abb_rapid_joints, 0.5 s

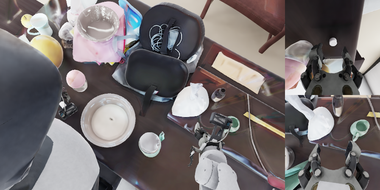R joints -141 -2 118 -118 -2 14 14, 416 -338 143, 68 25 -69, 21 -97 -14, 84. L joints 3 -21 37 -131 59 -27 -53, 186 266 52, 0 0 -100, -96 29 1, 61. Camera 151 -205 1007, 27 17 -95, 55 -84 0
T_ROB_R: MoveAbsJ [-141.5,-1.7,118.2,-117.8,-1.7,13.6,14.1], vmax, fine, tool0;
T_ROB_R: g_MoveTo 84.3;
T_ROB_L: MoveAbsJ [3.3,-20.6,37.0,-131.4,58.9,-27.3,-52.8], vmax, fine, tool0;
T_ROB_L: g_MoveTo 61.1;

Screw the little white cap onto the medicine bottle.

T_ROB_R: MoveAbsJ [-142.5,25.1,125.7,-105.4,21.7,21.7,22.6], vmax, fine, tool0;
T_ROB_R: g_MoveTo 83.9;
T_ROB_L: g_MoveTo 60.4;
